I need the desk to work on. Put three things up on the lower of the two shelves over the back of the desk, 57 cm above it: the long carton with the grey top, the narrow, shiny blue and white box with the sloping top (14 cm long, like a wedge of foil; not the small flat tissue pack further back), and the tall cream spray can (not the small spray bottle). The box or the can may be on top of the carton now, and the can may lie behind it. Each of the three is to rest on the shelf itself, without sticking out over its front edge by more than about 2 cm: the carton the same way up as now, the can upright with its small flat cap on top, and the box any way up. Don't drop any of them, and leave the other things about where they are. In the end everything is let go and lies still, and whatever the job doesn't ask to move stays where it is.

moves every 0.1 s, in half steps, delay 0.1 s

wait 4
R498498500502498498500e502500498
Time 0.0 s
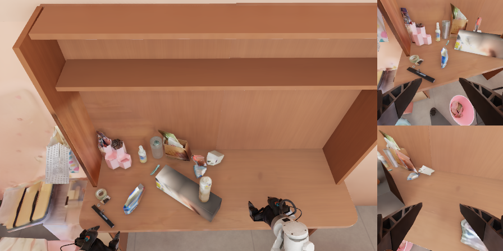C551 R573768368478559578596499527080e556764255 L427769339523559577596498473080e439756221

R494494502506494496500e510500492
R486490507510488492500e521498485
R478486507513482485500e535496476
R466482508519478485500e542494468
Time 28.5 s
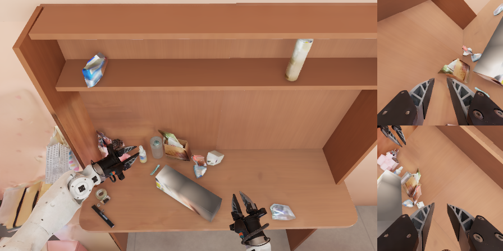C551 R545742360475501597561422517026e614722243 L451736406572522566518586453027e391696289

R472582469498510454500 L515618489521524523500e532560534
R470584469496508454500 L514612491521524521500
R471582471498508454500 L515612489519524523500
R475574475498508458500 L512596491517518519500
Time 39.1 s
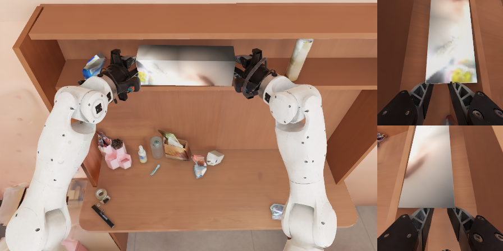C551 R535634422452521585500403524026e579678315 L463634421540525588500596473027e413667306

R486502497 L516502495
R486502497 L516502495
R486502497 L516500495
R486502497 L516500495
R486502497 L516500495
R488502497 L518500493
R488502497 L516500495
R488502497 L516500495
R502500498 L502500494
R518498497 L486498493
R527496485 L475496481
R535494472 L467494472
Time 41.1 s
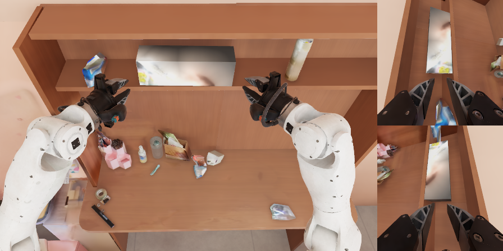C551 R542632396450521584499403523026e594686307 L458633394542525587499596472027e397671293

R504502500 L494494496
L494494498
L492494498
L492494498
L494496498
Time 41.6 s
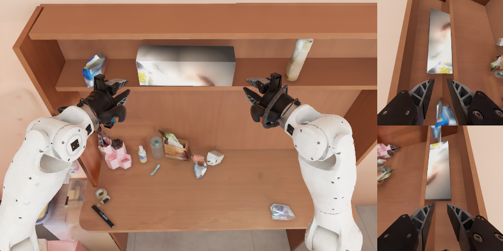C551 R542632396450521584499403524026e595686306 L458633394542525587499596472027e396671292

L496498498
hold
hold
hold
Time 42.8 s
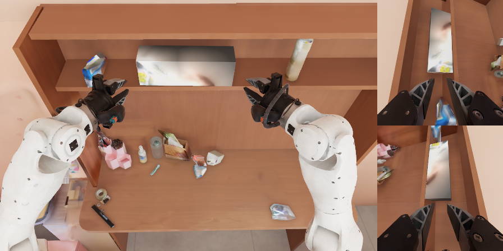C551 R542632396451521584499403524026e595686306 L457633394541525588500596473027e396671292

hold
hold
hold
hold
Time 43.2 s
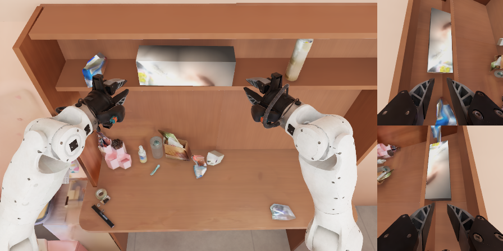C551 R542632396451521584499403524026e595686306 L457633394541525588500596473027e396671292

done
